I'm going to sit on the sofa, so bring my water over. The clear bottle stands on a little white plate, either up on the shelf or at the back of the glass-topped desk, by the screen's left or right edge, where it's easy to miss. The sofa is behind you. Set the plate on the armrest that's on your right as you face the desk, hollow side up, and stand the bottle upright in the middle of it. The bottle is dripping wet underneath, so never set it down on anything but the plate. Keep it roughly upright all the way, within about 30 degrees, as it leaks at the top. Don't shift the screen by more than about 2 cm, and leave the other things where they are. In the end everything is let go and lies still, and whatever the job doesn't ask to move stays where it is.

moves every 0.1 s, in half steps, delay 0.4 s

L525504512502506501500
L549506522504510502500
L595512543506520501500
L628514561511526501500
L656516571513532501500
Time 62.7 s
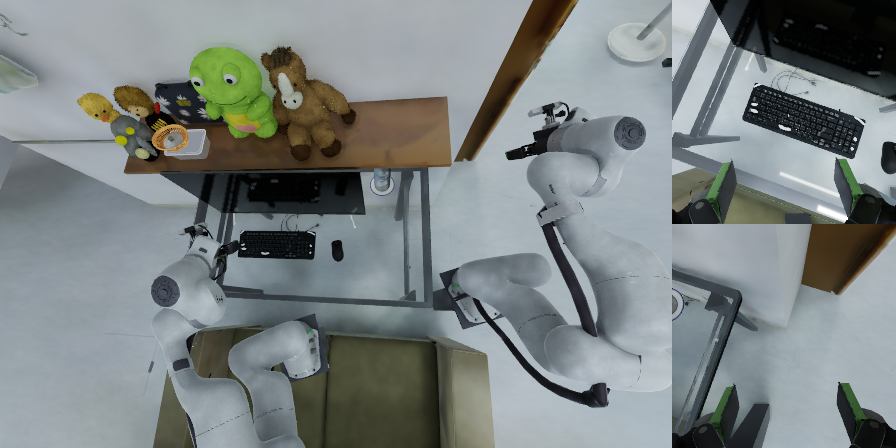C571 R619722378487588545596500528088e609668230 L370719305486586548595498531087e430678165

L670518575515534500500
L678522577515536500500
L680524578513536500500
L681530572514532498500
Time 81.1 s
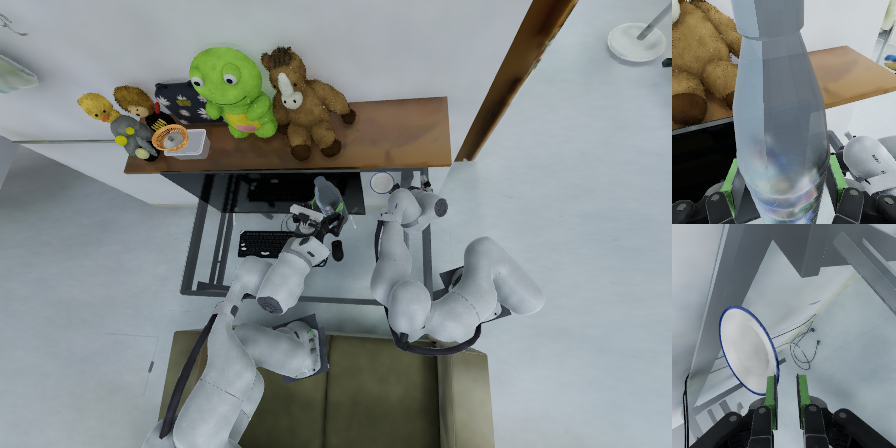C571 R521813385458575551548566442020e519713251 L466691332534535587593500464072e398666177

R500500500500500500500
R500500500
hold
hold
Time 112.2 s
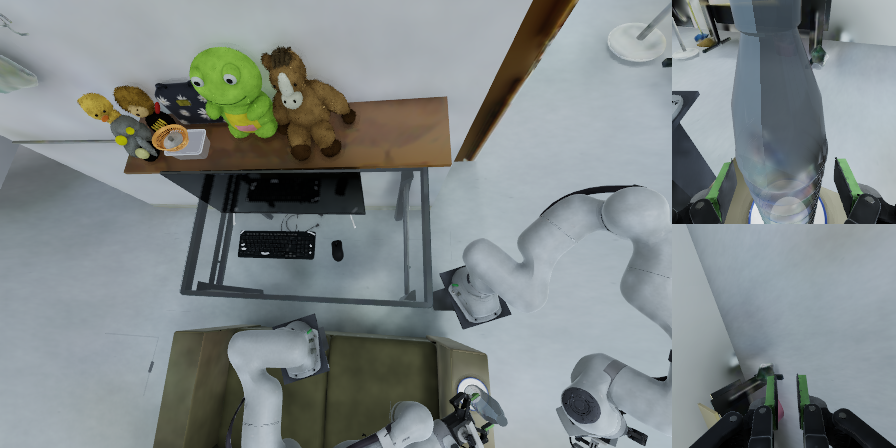C571 R662758173562571466438570534020e655687307 L587792172587535535537502407087e428734144

L398458478
L397454479
L398456482495496502500
L410462490494496504500
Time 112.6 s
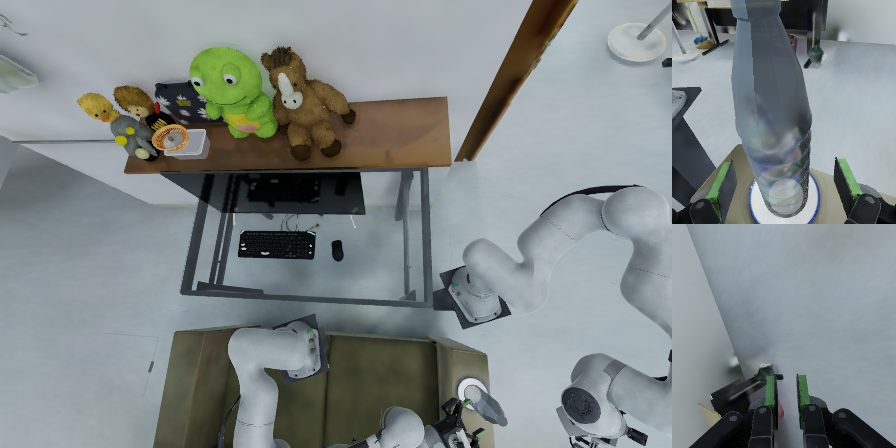C571 R662758173562571466438570534020e655687307 L578791167588534535536504407087e419734142

L421468495494498504500
L438478500494498504500
L452486504494498504500
L469494510496496505500
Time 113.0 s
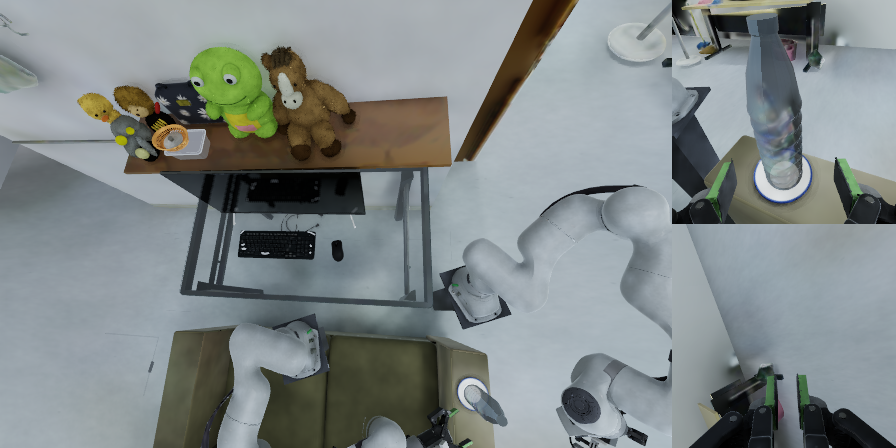C571 R662758173562571466438570534020e655687307 L565784161588532535536504407087e404731142

L482500511496496505500
L488502512496498505500
L491502511496498505500
L491502511496498505500
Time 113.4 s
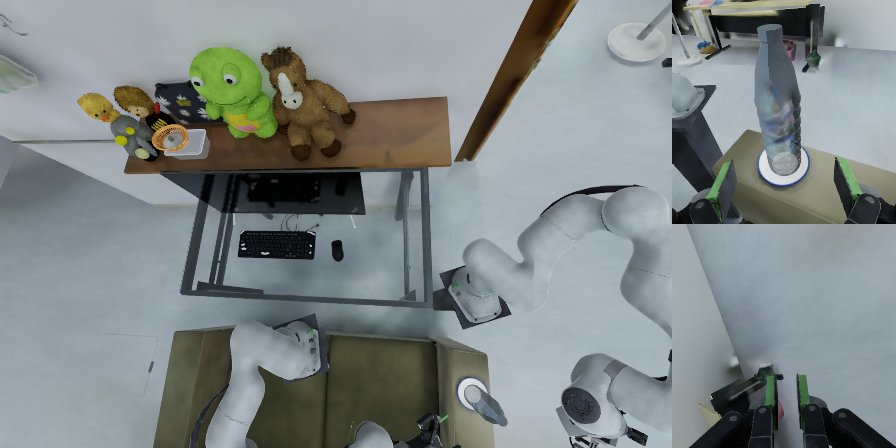C571 R662758173562571466438570534020e655687307 L557780158588532535536503407087e395728143

L491502509496498505500
L490502507496500505500
L492502503
L496502500
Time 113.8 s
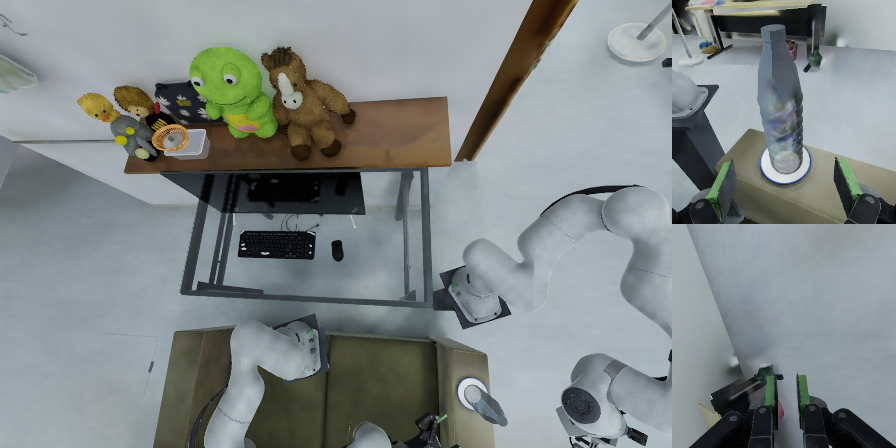C571 R662758173562571466438570534020e655687307 L556780159588532535536503407087e394727143

L496502498
L499502497
L500502496
hold
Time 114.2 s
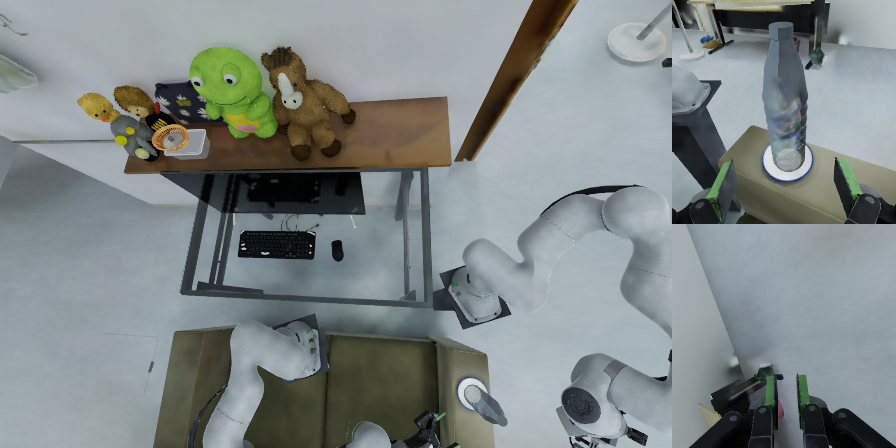C571 R662758173562571466438570534020e655687307 L555780160587534536538501407087e394725143

hold
hold
hold
hold
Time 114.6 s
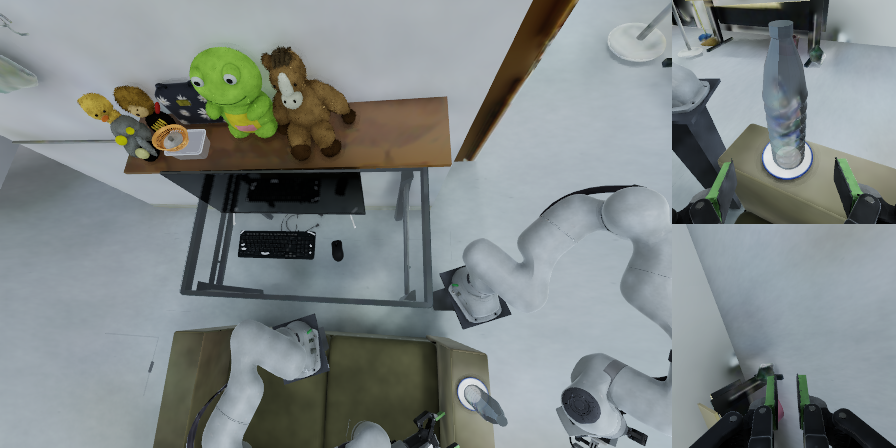C571 R662758173562571466438570534020e655687307 L555780160587535535537502407087e394723143

hold
hold
hold
hold
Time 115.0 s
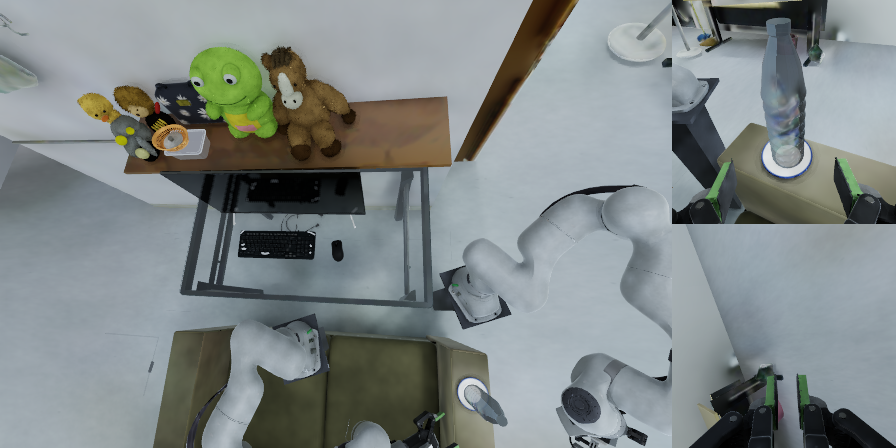C571 R662758173562571466438570534020e655687307 L554781160587535535536502407087e394724143

hold
hold
hold
hold
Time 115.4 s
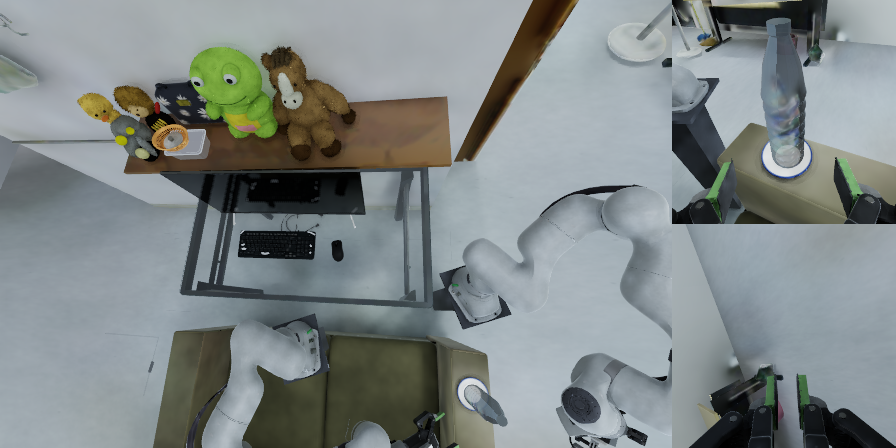C571 R662758173562571466438570534020e655687307 L554781160587535535536502407087e394724143

hold
hold
hold
hold
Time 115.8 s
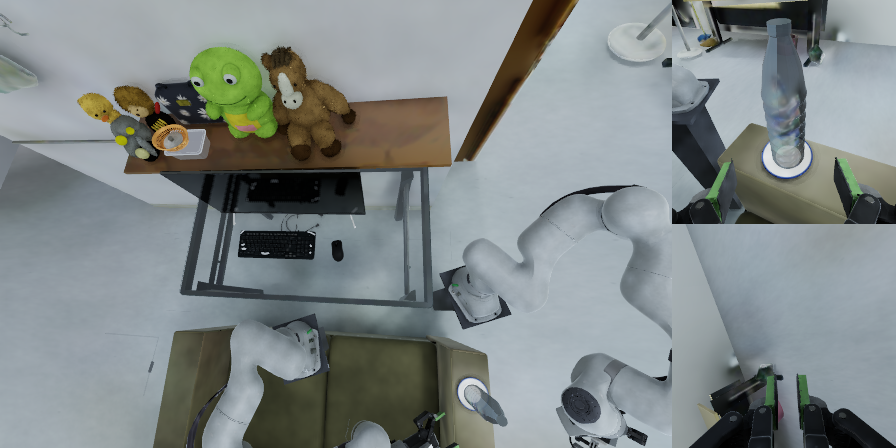C571 R662758173562571466438570534020e655687307 L555780160587535535536502407087e394724143

done
